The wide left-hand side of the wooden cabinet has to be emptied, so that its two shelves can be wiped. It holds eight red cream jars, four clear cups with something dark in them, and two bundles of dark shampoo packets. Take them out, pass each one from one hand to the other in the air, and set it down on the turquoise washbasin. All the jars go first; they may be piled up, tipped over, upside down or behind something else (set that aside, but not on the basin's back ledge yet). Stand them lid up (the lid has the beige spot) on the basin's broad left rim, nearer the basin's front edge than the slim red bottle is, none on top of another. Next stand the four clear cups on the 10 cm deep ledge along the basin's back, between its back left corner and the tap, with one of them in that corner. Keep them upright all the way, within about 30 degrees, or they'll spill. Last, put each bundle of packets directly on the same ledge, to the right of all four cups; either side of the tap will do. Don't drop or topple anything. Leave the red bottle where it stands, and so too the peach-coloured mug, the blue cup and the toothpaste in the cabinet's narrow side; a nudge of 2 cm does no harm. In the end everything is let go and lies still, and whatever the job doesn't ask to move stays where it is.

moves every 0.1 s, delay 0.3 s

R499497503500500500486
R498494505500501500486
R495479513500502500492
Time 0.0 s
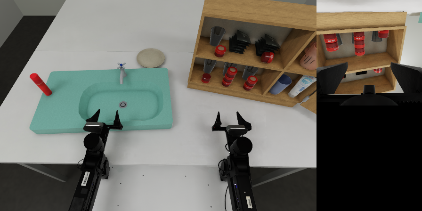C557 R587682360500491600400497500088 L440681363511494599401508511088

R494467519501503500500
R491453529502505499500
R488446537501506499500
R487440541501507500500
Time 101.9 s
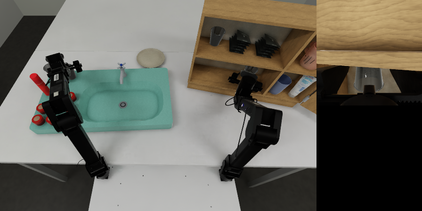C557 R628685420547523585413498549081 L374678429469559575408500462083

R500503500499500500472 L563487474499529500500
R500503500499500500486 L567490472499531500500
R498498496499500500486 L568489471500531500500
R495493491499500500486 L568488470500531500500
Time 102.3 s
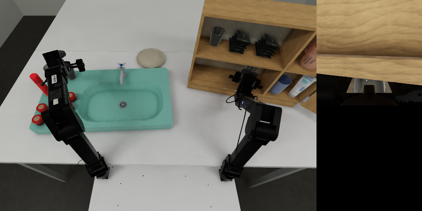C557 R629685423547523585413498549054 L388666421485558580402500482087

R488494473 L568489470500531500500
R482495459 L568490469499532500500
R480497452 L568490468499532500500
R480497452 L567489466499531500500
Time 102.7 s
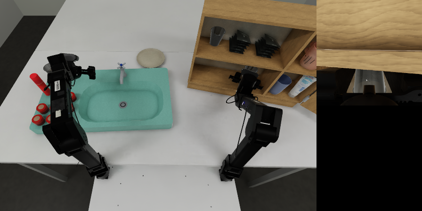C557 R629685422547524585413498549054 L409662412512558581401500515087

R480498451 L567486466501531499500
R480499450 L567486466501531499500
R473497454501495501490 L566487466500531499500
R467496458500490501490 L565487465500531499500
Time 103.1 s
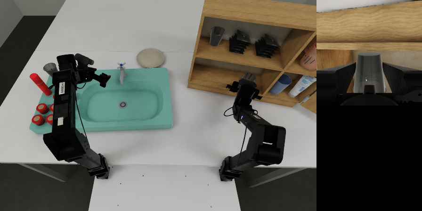C557 R620683402546523585412499548054 L437658400545559568417500555087

R456492470500479501490 L565487464500531499500
R448492479499470500490 L564488464499531499500
R444492486498465500490 L564488464499531499500
R443491489498464499490 L563489463499530499500
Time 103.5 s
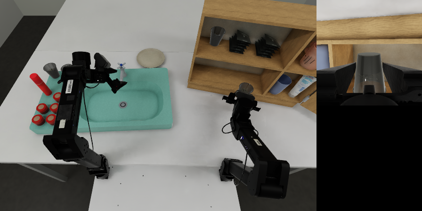C557 R609680386538522590408498540054 L462653389567558546444499583087

R443490490499464499490 L559489464499528499500
R444487489500464499490 L554488466498527499500
R444487488500464500490 L539491474498520499500
R444486487501464500490 L525495480498513499500
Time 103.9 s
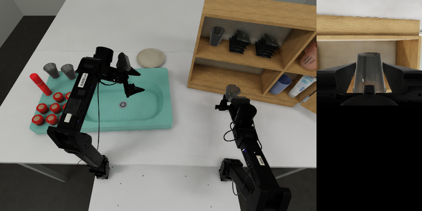C557 R589677381498523597400498498054 L486648377579558517480498598087

R444487486501464500490 L511497488498507499500
R444486486501464500490 L504497492498504499500
R445486485501464500490 L501498494
R446486485501464500490 L501498495
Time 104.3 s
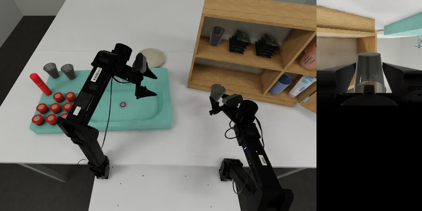C557 R568672379455523586411498454054 L500646370581559499502499600087

R447486484501465499490 L501498495
R447486484500465499490 L501498495
R446487483500465500490 L500498496
R444489483500465500490 L500499497
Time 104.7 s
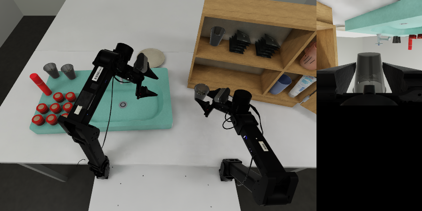C557 R547667375421522558441498420054 L500646370581559498504499600087

R445494485500471500490 L500499498
R446498488500478501490
R460501492500488501490
R473501496500495501490
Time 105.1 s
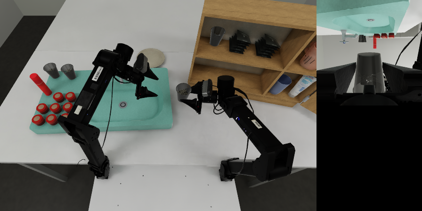C557 R525662372405523519480499402054 L500646369581558496504500600087

R488499500
R495499501
hold
hold
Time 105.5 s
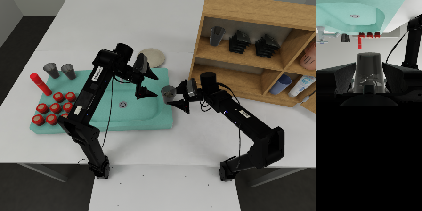C557 R511663369403523504496499400054 L500645369581558496504500600087

hold
hold
L505504500
L510508500
L519513502
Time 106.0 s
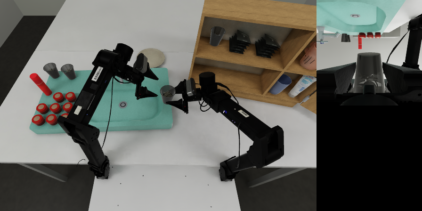C557 R510663369403522504496499400054 L500645369581558496504500600087

L525517503
L525517504
L521515505502497500500
L515510505502497500500
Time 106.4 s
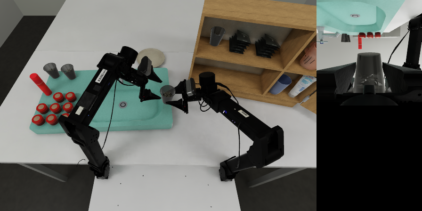C557 R510663369403522504495499400054 L505649367581558494506502600087

L511506505
L505503505502498500465
L502502504501498501465
L500500504501499501478
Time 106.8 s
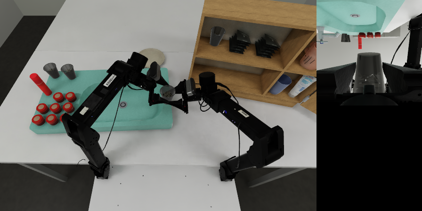C557 R510663369403522504496499400054 L513655367582558495505501600087

L500500503501499501488
R501500500501501500521 L500500502501499500488
R501500500501501500521 L500500502501499500488
R509499500500500500516 L494496503
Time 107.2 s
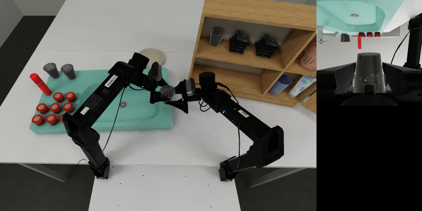C557 R510663369403522504496499400054 L514655368582558496505501600065

R517498499 L487490502
R531494498499500500500 L471486507501495500490
R541489497500501500500 L459484510500491500490
R544485504500512500492 L448487520500483499490
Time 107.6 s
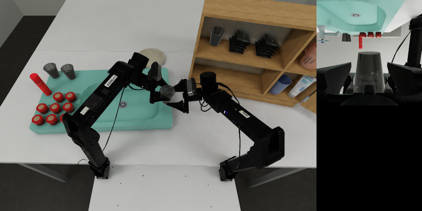C557 R511663369403522505495499400074 L513655368581558496504501600065

R542483512499522500492 L444493526500478499490
R536482520499530501495 L442499531500473499490
R533484525499534501500 L441501535500470500490
R531484526499536501500 L440501537500469499490
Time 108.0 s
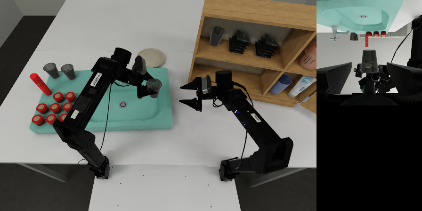C557 R528658371404523516483500401069 L496650374580558511487500599065

R531483527499537502500 L439502538501469499490
R531483527499537502500 L438505538501469500490
R531484527499536502500 L439506537501469500490
R532483527499536502500 L438508537501468500490
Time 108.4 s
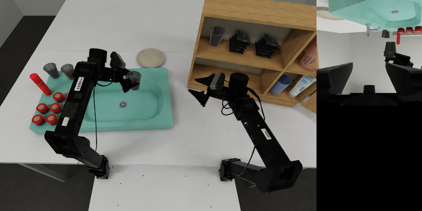C557 R541651379419522555444501417067 L473651387571558540451501587065

R533482526500537502500 L438509537501468500490
R534483526499537501500 L437511537502468500490
R535486527499537501500 L437514537502469499490
R535487531499536501500 L437516537502469499490
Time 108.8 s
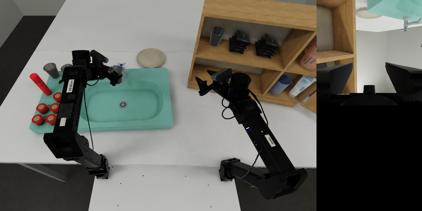C557 R552644388452521585413500451067 L450654400549559564421501561065

R535487534499535501500 L437517536502469500490
R527493540499524501500 L438517535502469500490
R519499544499512501500 L439517533502470500490
R510503537500504500500 L445517531502473500490
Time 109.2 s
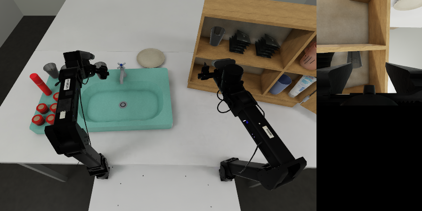C557 R564637399494520598400499494067 L427661413521559578403501526065

R505501527 L449516529503475501490
R501498514 L465521522503483501490
R500498506 L478525516503490501490
R499498501 L489519511502495501490
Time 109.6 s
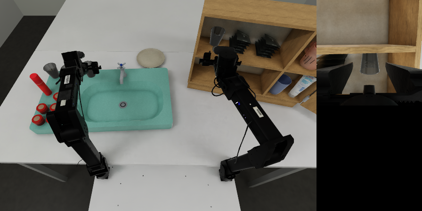C557 R571637413511522597401499511067 L408670424496560580400501494065

L493512508502497501490
L495503505
L496500503
L497499502
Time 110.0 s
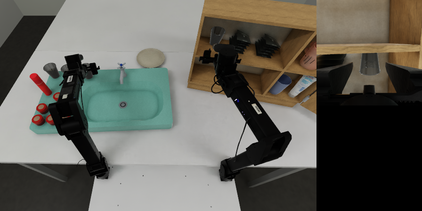C557 R571637416511521597401498511067 L400680430484560578402501480065

L497499502
L497499502
L497499501
L498499501
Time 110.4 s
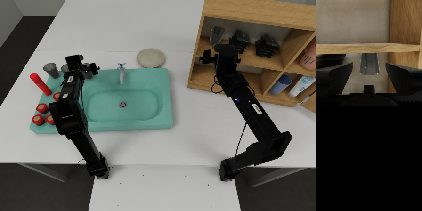C557 R571636416510521597401498511067 L399680430483559579402501479065

hold
hold
hold
hold
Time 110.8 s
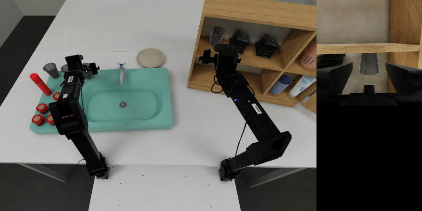C557 R571636416510521597401498511067 L399680431482558579402500478065

R501501510 L499500500500500500519
R502501519 L499500500500500500519
R503502529499499500500 L500500500500500500514
R503502535
R503502535 L500492498
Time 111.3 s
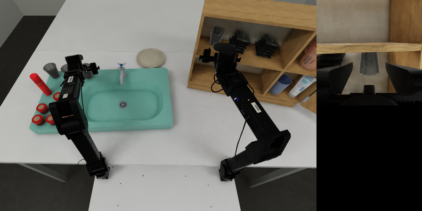C557 R572636419510521597401498511067 L399680431482558580402500478075

R502504533499498500500 L500484496
R501503524 L511472488500505500506
R501503517 L522464480500511500506
R499503508499500500474 L541468473500520500500
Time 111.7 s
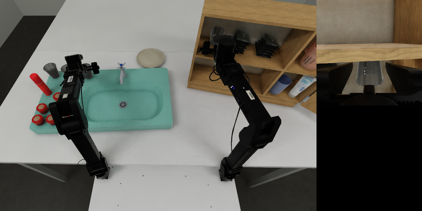C557 R573636432509521597401498510067 L399679431482558579402500478082

R500504503499500500474 L554478469499527500500
R500503501499500500485 L563487465498533500500
R500503501499500500486 L566490462498534501500
R499498495499500500486 L567488461499535501500
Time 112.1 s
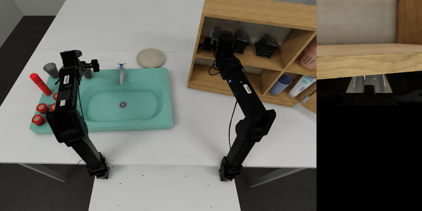C557 R573636438508520598400498509055 L405667425491557582401500489087

R499493490499500500486 L567487461499535501500
R496494472 L567489460499535500500
R493494456 L567488459499535500500
R493494447 L566485458500535500500
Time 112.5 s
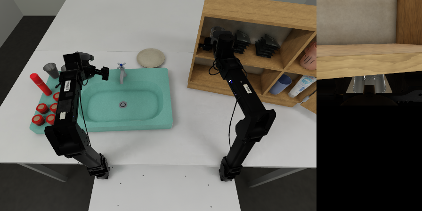C557 R573636437508521597400498509055 L431661411528557577406500534087

R494495447 L565485457500535500500
R495497447 L565486457500535500500
R494499447 L564486457499535500500
R489503449500495500490 L563487456499535500500
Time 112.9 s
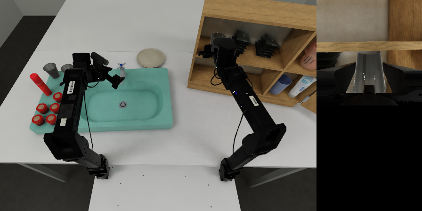C557 R570635421507522597400498508055 L455656397557558558429500570087

R484506451500489500490 L562487455499535499500
R476512460500478500490 L559487457499533499500
R469516467500470500490 L555488459498531499500
R465518473501465500490 L539491468498523500500
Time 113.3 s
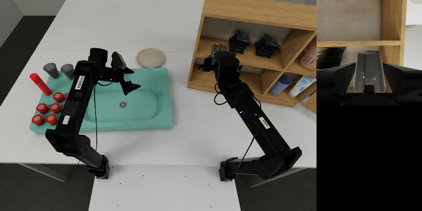C557 R567635401503521598400498504055 L480650383576558529466498594087

R464515476502464500490 L525495475498516500500
R464514477502464500490 L511497485498508500500
R464514476502464500490 L505498491498504499500
R465514475502464500490 L501498494
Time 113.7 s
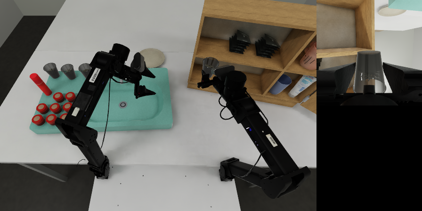C557 R556642390468522592405498468055 L498646371581558502499498600087

R465514475502464500490 L501498494
R465516475502464500490 L501498494
R466516474502464501490 L501498494
R465517474502464501490 L500499495
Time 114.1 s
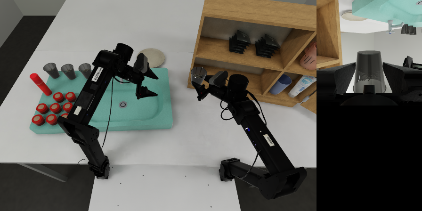C557 R543649383431522569429497429055 L500646370581559499503499600087

R463517474503464501490 L500499497
R457516477502469500490
R454515479502474500490
R464510487501485501490
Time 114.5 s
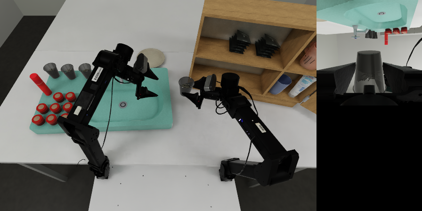C557 R529656375408522532467497406055 L500646369581558497504500600087

R475504494501494501490
R488499499
R495499500
hold
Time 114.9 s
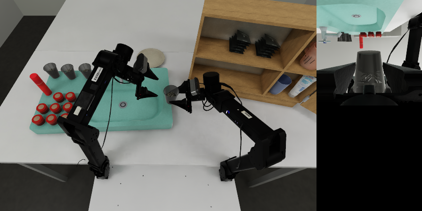C557 R513662369402521505495498400055 L500645369581558497504500600087

hold
hold
L505504500
L511507500
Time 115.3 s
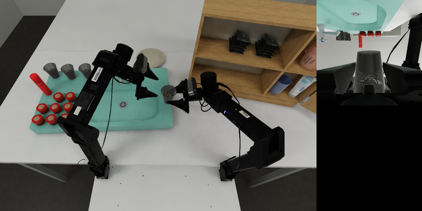C557 R511662369402521505495499400055 L500645369581558497504500600087

L520512502
L526517503
L525517504
L522514506
L516509506
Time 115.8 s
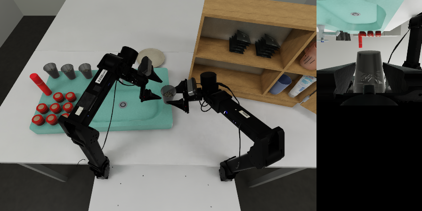C557 R511662369402521505495499400055 L506649367582558495506501600087

L511507505
L506505505501499500465
L502503505501499500465
L501502504501499500478
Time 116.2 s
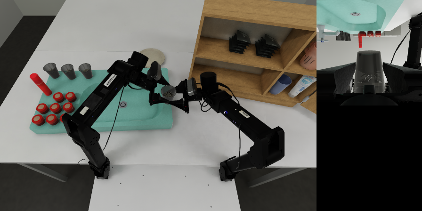C557 R511662369402521505495499400055 L513654367582558495506501600087

L501502502500499500487
R501500501500500500521 L501501502500499500487
R501500501500500500521 L501501502500499501487
R508499500500500500516 L494497503
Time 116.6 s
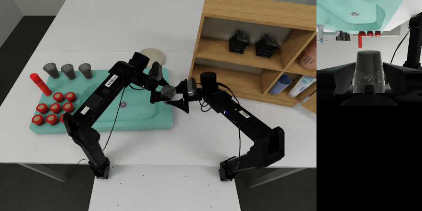C557 R511662369402521504495499400055 L514655368582557496506500600066

R515498499 L487491503
R529495497 L471484508501494500490
R539494496 L461480513501490499490
R547491498499508500512 L452480523501481499490
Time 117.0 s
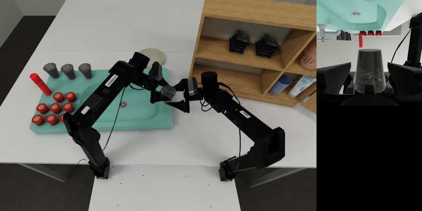C557 R513661370402521506494499400075 L513655368581558496505500600066

R550489500499516500512 L449483530500475499490
R550485505499524501507 L446488538500470500490
R549487510497530500500 L446490542500467500490
R547487513497533500500 L445494543500466500490
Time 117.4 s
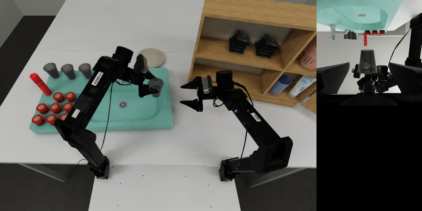C557 R526659371403521510489500401080 L500649374581558508491499600066

R547486514498533501500 L445496543500465499490
R547487515498533501500 L444503544501465499490
R548488515497534501500 L443507544501465499490
R549488514497534501500 L443512544502465500490
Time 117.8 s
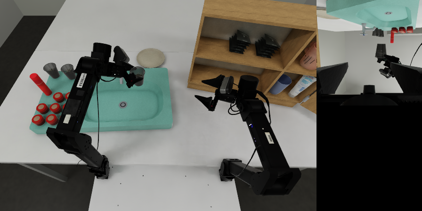C557 R548650373415520550450501414087 L477646390569558542448500585066

R550487513498534501500 L443516543502465500490
R549487513498534501500 L445522542502466500490
R550487513498535502500 L445525542502466499490
R551487512498535502500 L446526540502468500490
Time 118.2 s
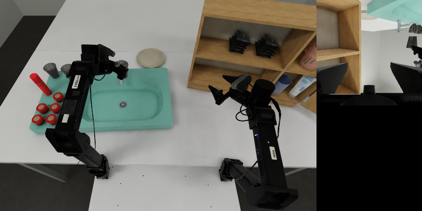C557 R567644378444520581418500443087 L456651406545559567416501555066

R552487511498535501500 L447525538503469500490
R551488511498535501500 L453525534503472500490
R552489510498535501500 L458525532503475500490
R553489512498535501500 L471526524503483500490
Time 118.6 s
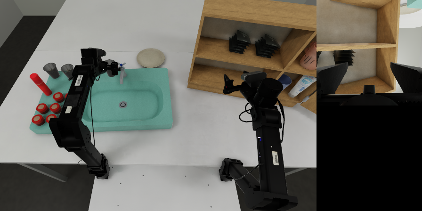C557 R583638382479519596402499479087 L439662418518560578402501522066

R554488514498534501500 L481527517503490501490
R548493521498528501500 L491518511503495501490
R542497527499522500500 L494509509503497501490
R528501526499512500500 L495500506503498501490
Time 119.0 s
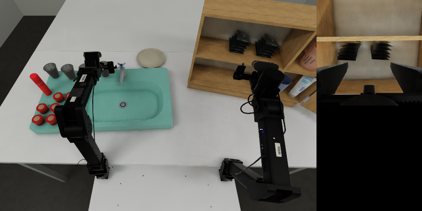C557 R603632386522519596403498522087 L425674429494560580400500493066

R516501521500505500500 L496500503
R507500511 L496500502
R502501504 L496500502
L496500501
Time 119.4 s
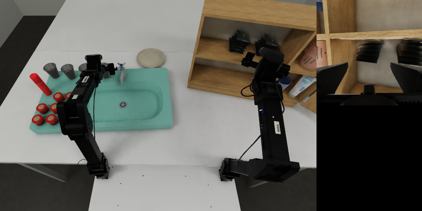C557 R618630396548521585413498550087 L424680432492559580400500490066

L496500501
L496500501
L497500501
L498500500
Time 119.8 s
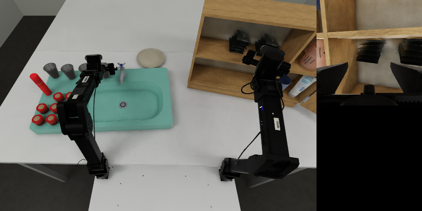C557 R619629397549521585414498551087 L424680432492559581401500490066

hold
hold
hold
hold
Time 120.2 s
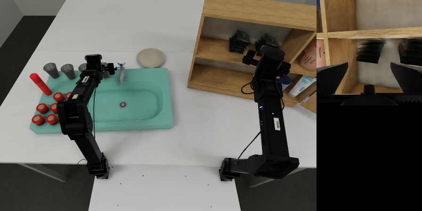C557 R619629397549521585414498551087 L423680432491558581401500489066

R505501509 L500500500500500500518
R509501517 L500500500500500500518
R514501526 L500500500500500499514
R517499531
R518499532 L501492498
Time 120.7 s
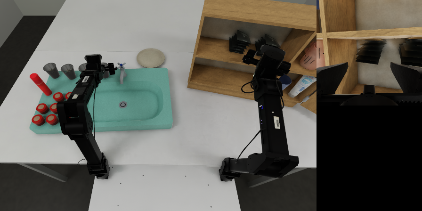C557 R621630399549521584414498551087 L423680432490558581401500489075

R516500530 L502483496
R512499522 L511470488501506500505
R508499516 L520461480502511500505
R504498508500499499470 L537465470501522500500
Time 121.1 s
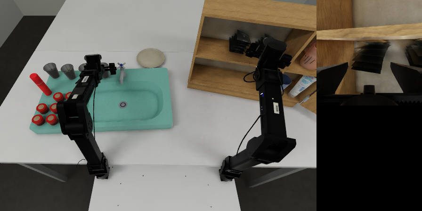C557 R627631411549522584414497551087 L423680432490559580401500488083

R502498503500499499470 L549474464501530500500
R501499501500499500481 L556483459500535500500
R500499501500499500486 L558486458500537500500
R497494496500500500487 L559486456500537500500
